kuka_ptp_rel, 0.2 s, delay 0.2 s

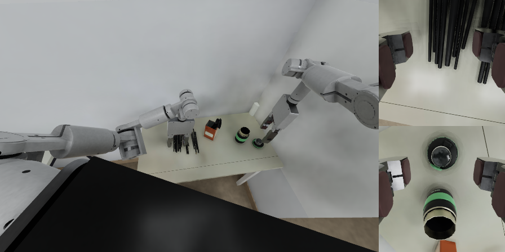R joints 3 103 59 20 -147 -76 -91, 646 -325 131, -1 0 -100, -100 -1 1, 101. L joints -123 -96 146 -86 -25 119 -88, 451 241 26, -9 17 -98, 42 -89 -19, 100. Torso joints 342. Base. Head 18 53. Camera 59 19 833, 57 18 -80, 30 -96 -1

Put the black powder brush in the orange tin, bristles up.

L: PTP_REL {A1 -0.83, A2 0.19, A3 -0.45, A4 1.39, A5 -0.25, A6 -0.75, A7 0.95}
L: GRIP(99.3)
